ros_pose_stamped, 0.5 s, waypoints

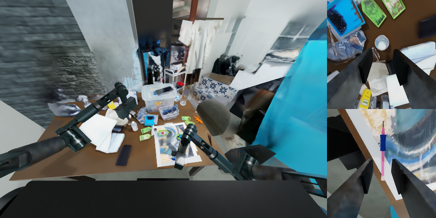R 307 -105 41, -1 0 -100, 95 -31 -1, 30. L 573 256 160, 0 1 -100, -90 44 1, 33. Base. Camera 108 2 721, 71 0 -70, 0 -100 0
right_pose: {position: {x: 0.3074, y: -0.1052, z: 0.0413}, orientation: {x: -0.809, y: -0.587, z: 0.006, w: 0.002}}
right_gripper: {position: 0.0304}
left_pose: {position: {x: 0.5730, y: 0.2560, z: 0.1604}, orientation: {x: -0.528, y: 0.849, z: 0.003, w: 0.000}}
left_gripper: {position: 0.0329}
base: {forward: 0.0000, left: 0.0000, turn_left: 0.000}

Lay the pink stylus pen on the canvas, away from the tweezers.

right_pose: {position: {x: 0.3150, y: -0.1001, z: 0.0120}, orientation: {x: -0.809, y: -0.588, z: -0.002, w: 0.000}}
right_gripper: {position: 0.0000}
left_pose: {position: {x: 0.5730, y: 0.2562, z: 0.1604}, orientation: {x: -0.529, y: 0.849, z: 0.004, w: 0.000}}
left_gripper: {position: 0.0323}
base: {forward: 0.0000, left: -0.0001, turn_left: 0.000}
